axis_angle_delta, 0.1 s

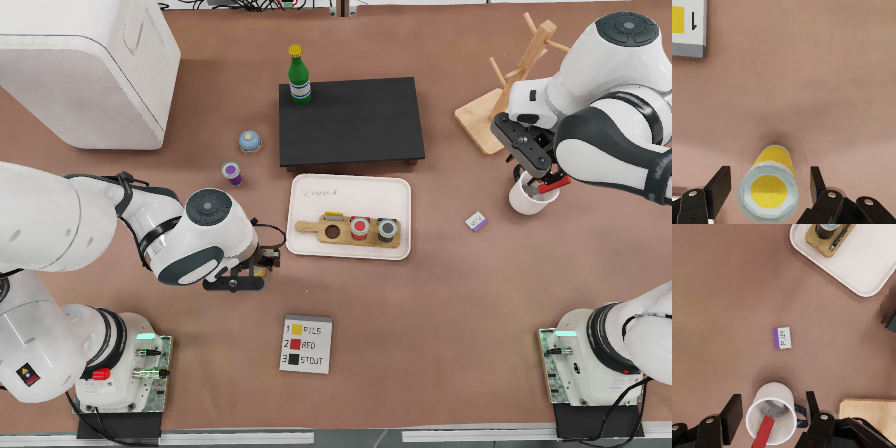R 307 -335 262, 0 0 -100, 83 56 0, 58. L 170 227 51, 0 0 -100, -1 100 0, 68. Camera -96 26 1037, 35 1 -94, -1 -100 -2

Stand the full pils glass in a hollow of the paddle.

right position: 0.0 0.0 0.0
left position: 0.2 0.1 0.0; rotation: 0.13 -0.43 0.89 0.2; gripper: 6.8
